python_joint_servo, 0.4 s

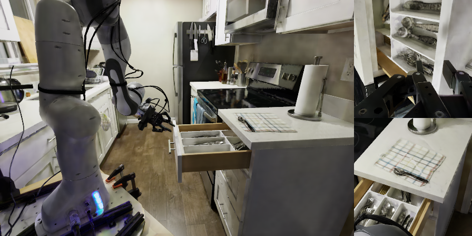R joints 2 7 21 -148 -97 130 59, 494 58 -25, 62 -55 -56, -43 36 -83, 32. Camera -139 -565 362, 69 63 -35, 67 -74 -2
arm.servo_j([0.039, 0.117, 0.370, -2.578, -1.702, 2.262, 1.038])
arm.gripper.move(0.032)

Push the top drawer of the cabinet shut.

arm.servo_j([0.144, 0.349, 0.413, -2.545, -1.711, 2.070, 1.264])
